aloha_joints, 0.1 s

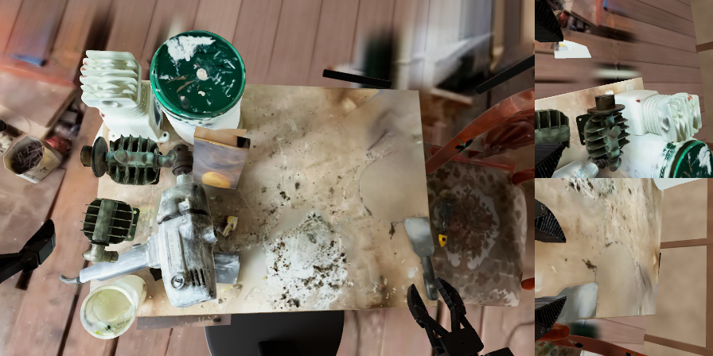R joints 48 -67 42 -110 -23 -41 -45, 167 -266 73, 87 18 -46, 20 -98 0, 60. L joints -25 128 -72 -119 93 -8 -14, 330 535 255, 65 -14 -74, -21 -98 0, 105. Camera 288 199 859, 17 -12 -98, -1 -99 12
[-0.434, 2.227, -1.257, -2.071, 1.616, -0.135, -0.246, 1.00, 0.839, -1.170, 0.726, -1.928, -0.400, -0.718, -0.777, 0.57]

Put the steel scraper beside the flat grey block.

[-0.434, 2.227, -1.257, -2.071, 1.616, -0.135, -0.246, 1.00, 0.867, -1.175, 0.713, -1.890, -0.417, -0.782, -0.793, 0.57]
